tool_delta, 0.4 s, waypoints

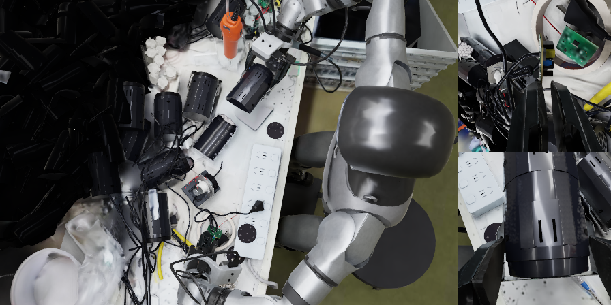R 75 924 402, -40 69 -60, -78 8 62, 69. L -54 983 27, 10 74 66, -37 64 -67, 7. Camera 1061, 0 97 22, 100 0 0

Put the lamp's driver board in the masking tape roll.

R500500500500500500489 L501515515500500500493
